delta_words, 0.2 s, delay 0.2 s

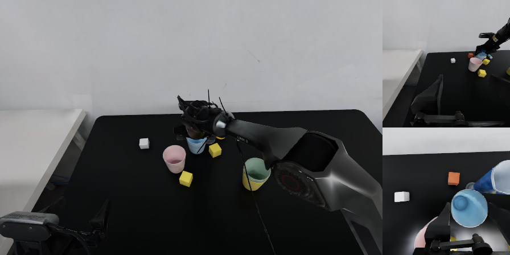R -1 537 432, 0 90 43, 100 1 -1, 75. L -249 424 153, 9 35 93, 100 -2 -9, 100. Camera 629, -3 75 66, 100 4 0

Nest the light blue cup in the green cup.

R right 45 up 90 near 45 tipnear 1 ccw 4 close 7 L right 0
